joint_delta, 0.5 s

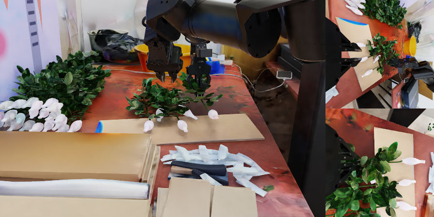R joints 11 -60 35 -134 26 41 67, 234 -208 64, -5 25 -97, 99 14 -1, 7. L joints -30 61 -48 -125 25 34 -56, 343 94 212, -9 -70 -71, -99 13 0, 20. Camera 319 1005 452, 4 -94 -34, -100 -4 0

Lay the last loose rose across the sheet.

R489532530571514460472498 L500500500500500500500501
